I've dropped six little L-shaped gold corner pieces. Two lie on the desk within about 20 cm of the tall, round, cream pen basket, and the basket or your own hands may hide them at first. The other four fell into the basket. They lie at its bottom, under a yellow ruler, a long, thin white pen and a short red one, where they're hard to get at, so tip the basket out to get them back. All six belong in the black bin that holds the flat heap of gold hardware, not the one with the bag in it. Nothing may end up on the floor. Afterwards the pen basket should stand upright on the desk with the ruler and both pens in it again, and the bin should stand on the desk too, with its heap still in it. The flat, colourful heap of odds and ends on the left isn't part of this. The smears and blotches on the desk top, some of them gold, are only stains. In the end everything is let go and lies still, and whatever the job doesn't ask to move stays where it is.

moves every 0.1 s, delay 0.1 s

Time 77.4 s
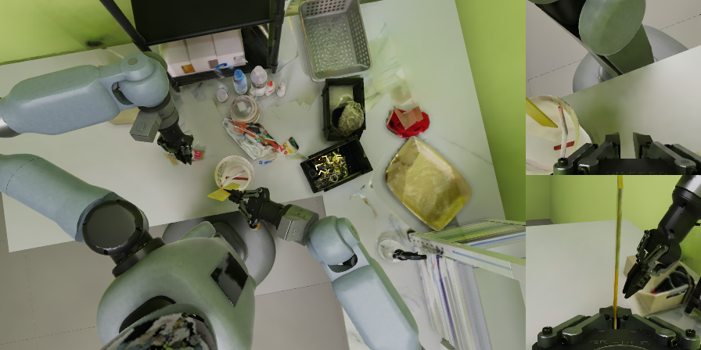C586 R475688249420549535533487593003e582642147 L446708268508590457402515514015e355631275

R498532499e499525500
R498526499e499523500
R499520501
R501519503501500500497
R500518502
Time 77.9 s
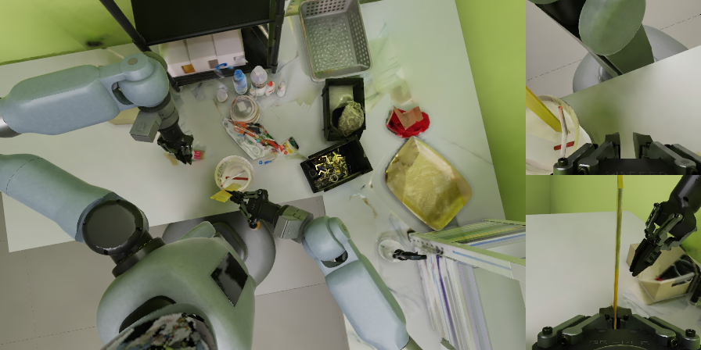C586 R474701249420548536533485593003e582649147 L446708268508590457402515514015e355631275

R500512502
R499509502
R500509502
R500509502
R500508502
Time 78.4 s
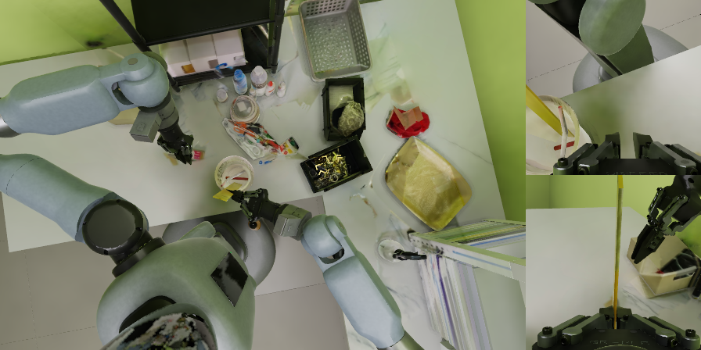C586 R475706249420548536533485593003e582652148 L446708268508590457402515514015e355631275

R499507502
R499506501
R500506501e499509500
R500505501e499508500
R500503501
